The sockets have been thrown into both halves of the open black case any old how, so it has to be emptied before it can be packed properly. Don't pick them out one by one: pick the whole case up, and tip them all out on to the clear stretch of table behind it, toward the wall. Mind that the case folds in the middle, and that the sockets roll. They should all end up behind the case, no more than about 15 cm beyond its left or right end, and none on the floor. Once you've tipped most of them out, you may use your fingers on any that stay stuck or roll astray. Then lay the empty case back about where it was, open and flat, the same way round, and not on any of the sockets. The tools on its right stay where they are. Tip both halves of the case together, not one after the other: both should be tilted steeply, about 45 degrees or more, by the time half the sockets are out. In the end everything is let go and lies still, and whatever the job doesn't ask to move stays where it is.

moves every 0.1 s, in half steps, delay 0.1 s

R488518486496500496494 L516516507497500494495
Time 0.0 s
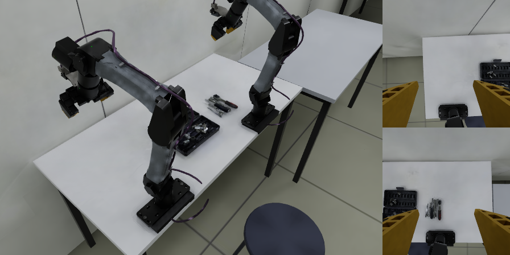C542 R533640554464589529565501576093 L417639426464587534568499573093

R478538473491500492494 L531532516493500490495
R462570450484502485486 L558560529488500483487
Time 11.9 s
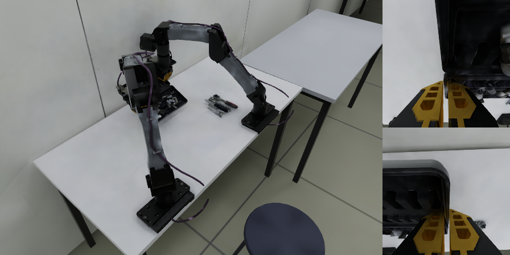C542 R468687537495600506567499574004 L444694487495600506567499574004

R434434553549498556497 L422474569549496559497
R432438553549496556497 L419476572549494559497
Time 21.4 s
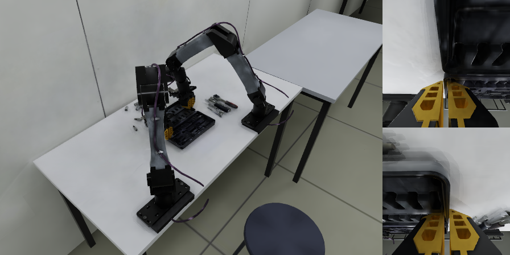C542 R498714515525593475568501574004 L475712463525593474568503573004

R502468518504504496496 L502470516
R505460518504504496496 L504464515
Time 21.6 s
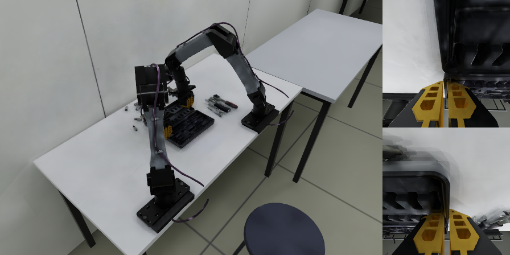C542 R497713515525593475568502574004 L474711463525593473568503574004

R514462500504504496496 L514468497
R524464484504504496496 L522470480506502497497
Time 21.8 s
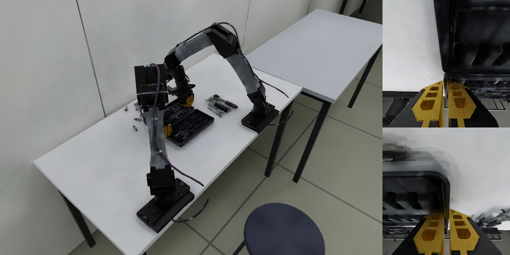C542 R497712515525593475568502574004 L474709464525593473568503574004

R542474451504504496497 L540480447506502497497
R557482424504504496497 L557490421506502497497
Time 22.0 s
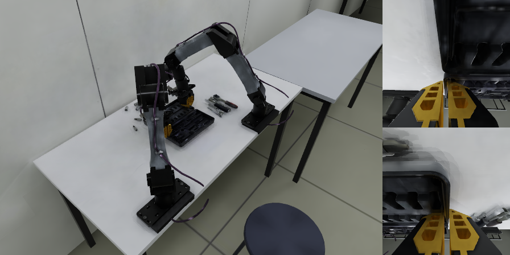C542 R497711515526593474567502574004 L474709463525593472568503574004

R546496450506504497497 L546508444507500498497
R522510485508504500497 L525524483511500500497
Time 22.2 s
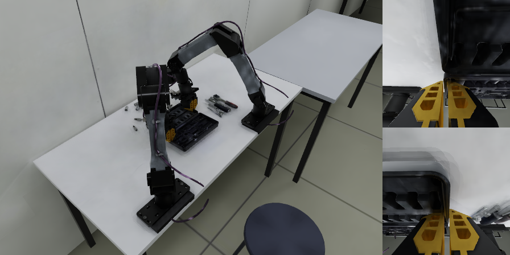C542 R502711505527592472568502574004 L479707453527592470568504573004

R504518515511506503497 L506534514513500501497
R502520524511506503497 L502536521513500501497
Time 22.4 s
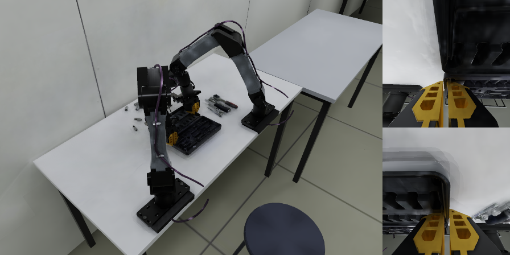C542 R504712502528592472567502574004 L481708450527592470568503573004

R502514524510504501496 L502530521511500503497
R502508524511504500497 L503524520510500501497
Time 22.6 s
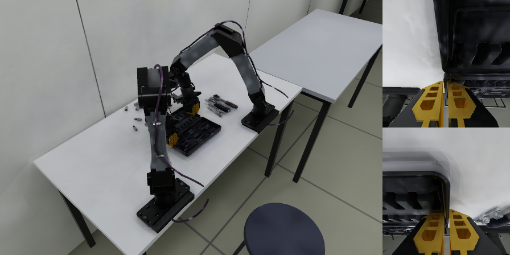C542 R504713502527592472568502574004 L481710450527592471568503573004

R502506524511504500514 L503520520510500501514
R503502523508504500507 L502516518509500503508
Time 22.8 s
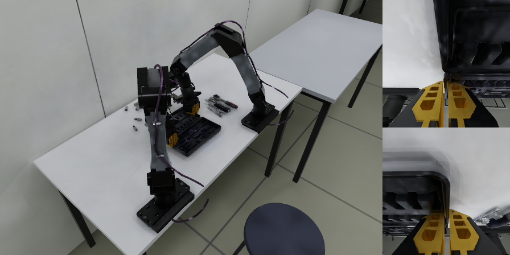C542 R504713502527592473568502574005 L481710451527592472568503573005

R500494523510504504512 L503508523513500501512
R502484524510504504505 L498498523514498503500
